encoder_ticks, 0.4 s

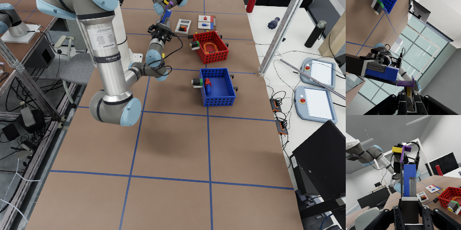R joints 21 -67 95 17 101 37, 290 -11 331, 5 100 -2, 92 -6 -39, 43. L joints -34 -121 -103 -190 -115 -151, 319 5 469, -7 -100 1, 59 -3 81, 12. Camera 416 -1124 1014, -3 58 -82, 100 6 1
2283,1282,3130,2237,3203,2464,43,1665,671,881,-110,737,329,12

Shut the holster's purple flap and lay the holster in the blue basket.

2283,1282,3130,2237,3202,2464,3,1646,645,943,-157,723,-261,0
